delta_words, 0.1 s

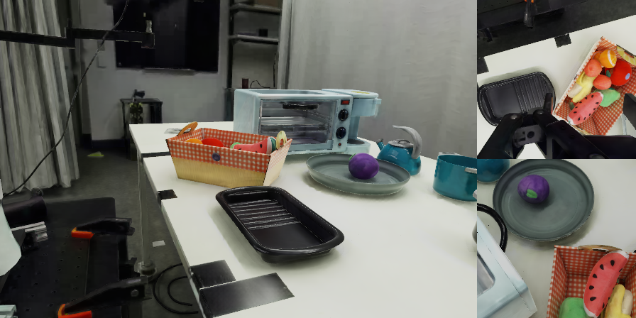R -79 -122 633, -10 99 3, -13 -5 99, 74. Camera 271, 1 28 96, 100 -4 0

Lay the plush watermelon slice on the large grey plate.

R right 24 down 35 away 17 tipnear 1 cw 9 open 1
